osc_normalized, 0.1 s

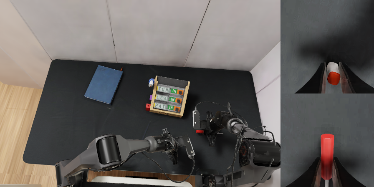R 238 -302 31, 0 5 -100, 100 -2 0, 13. L 152 -136 25, 8 -24 -97, -95 -31 0, 17. Camera -15 18 1012, 41 2 -91, 5 -100 1

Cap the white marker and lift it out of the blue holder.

[0.000, 0.000, 0.000, 0.000, 0.000, 0.000, 1.00, 0.050, 0.073, 0.122, -0.010, -0.048, -0.016, 1.00]
